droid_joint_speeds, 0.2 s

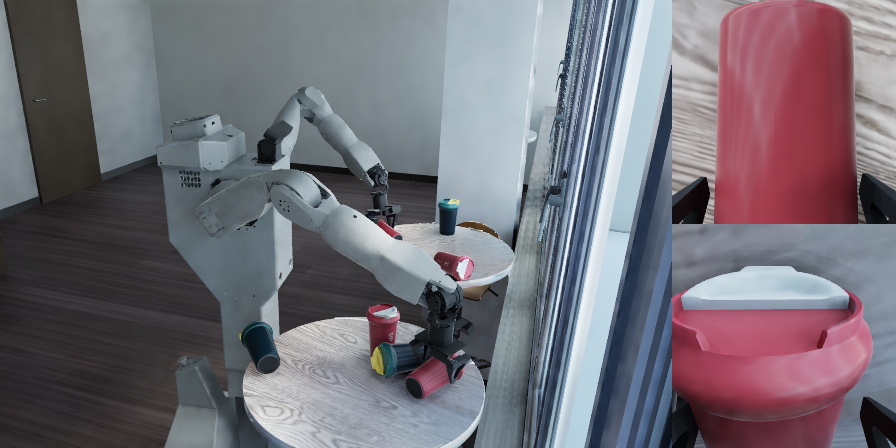R joints 56 -145 -4 56 -78 -17 67, 687 -557 50, -1 10 -99, 79 -61 -7, 89. L joints -9 126 -14 -124 88 35 19, 426 388 39, 16 -18 -97, -70 -72 2, 84. Torso joints -249. Base. Head 0 32. Camera 702 -1801 871, -20 92 -34, 98 21 0

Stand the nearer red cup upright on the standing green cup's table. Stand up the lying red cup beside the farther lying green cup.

[0.01, 0.01, 0.00, 0.05, 0.00, 0.00, -0.07, 0.07, -0.06, 0.05, -0.01, 0.01, 0.06, -0.10, 0.00, 0.35, 0.000, 0.000, 0.000, 0.00, 0.00, 0.00]
